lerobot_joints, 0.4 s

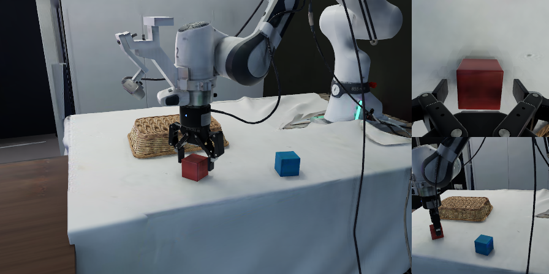R joints 28 42 -12 -100 12 141 -29, 629 193 25, -1 0 -100, 61 -79 0, 87. Camera 890 978 411, -32 -88 -35, -94 34 0
{"j1.pos": 28.3, "j2.pos": 42.0, "j3.pos": -12.1, "j4.pos": -100.3, "j5.pos": 12.4, "j6.pos": 140.6, "j7.pos": -29.1, "grip.pos": 99}

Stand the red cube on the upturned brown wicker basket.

{"j1.pos": 28.2, "j2.pos": 42.4, "j3.pos": -12.0, "j4.pos": -99.9, "j5.pos": 12.5, "j6.pos": 140.8, "j7.pos": -29.2, "grip.pos": 39}
